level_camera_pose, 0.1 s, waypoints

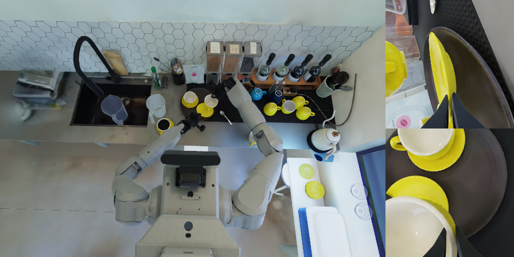R 122 1266 667, -46 88 8, 44 16 88, 9. L 31 1344 558, 58 49 65, -32 87 -37, 4. Camera 1393, -1 95 32, 100 1 0
R531817417454588508544516588009 L508836390558549565468587463004

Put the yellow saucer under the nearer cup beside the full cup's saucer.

R531817417453588509545516588000 L508833391558548566469588464000
